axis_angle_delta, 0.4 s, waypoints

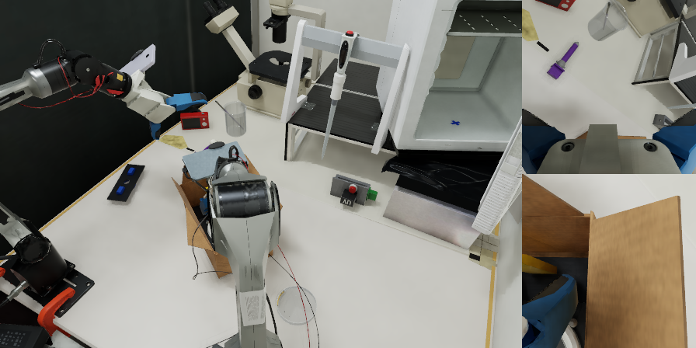R 354 39 27, 31 46 -83, 82 -57 -1, 47. L 425 163 220, 66 -24 -71, 41 -68 61, 45. Camera -208 -416 820, 63 35 -69, 48 -88 -1

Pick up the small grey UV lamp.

right position: 1.0 1.4 2.2; rotation: 0.59 -0.80 0.07 3.8; gripper: 4.8
left position: 0.0 0.0 0.0; rotation: 0.39 -0.86 0.32 0.1; gripper: 4.6
